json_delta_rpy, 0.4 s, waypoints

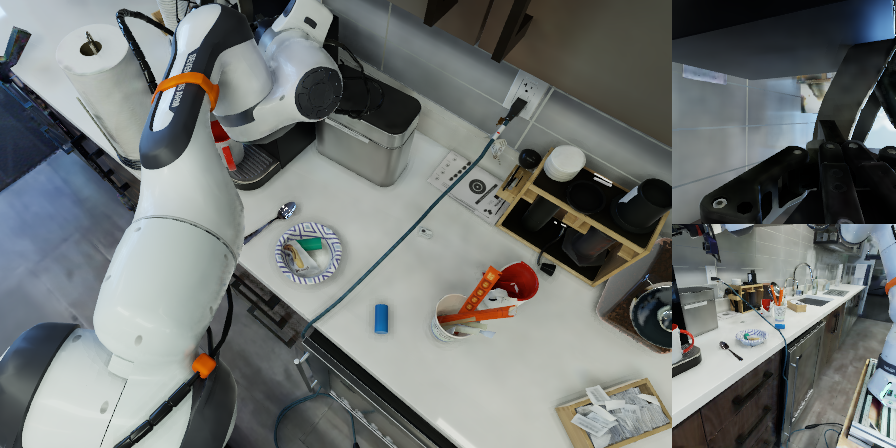R 749 392 402, 42 83 -37, -89 45 0, 0. Camera 323 -171 944, 34 30 -89, 67 -75 0

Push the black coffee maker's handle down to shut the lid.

{"arm": {"position": {"x": 39.5, "y": 36.6, "z": -6.5}, "rotation": {"roll": 2.0, "pitch": -1.0, "yaw": -1.0}}}
